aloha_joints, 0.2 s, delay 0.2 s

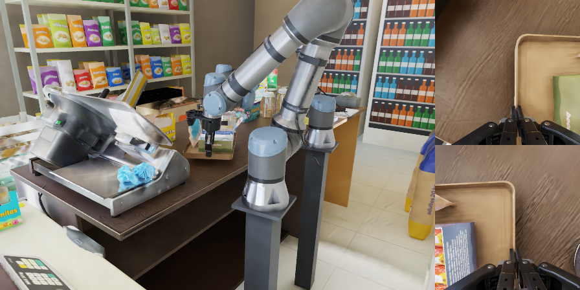R joints -50 -101 -123 -38 96 15, 448 -100 57, 3 17 -98, 42 -90 -15, 4. L joints -89 -74 -149 -39 85 -26, 311 187 57, 15 -8 -98, 43 -89 14, 4. Camera -352 1223 508, 49 -81 -32, -86 -51 0
[-1.562, -1.287, -2.598, -0.677, 1.487, -0.449, 0.05, -0.876, -1.762, -2.154, -0.665, 1.684, 0.266, 0.05]

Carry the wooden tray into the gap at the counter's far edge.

[-1.564, -1.233, -2.567, -0.761, 1.487, -0.450, 0.00, -0.876, -1.727, -2.133, -0.719, 1.684, 0.266, 0.00]
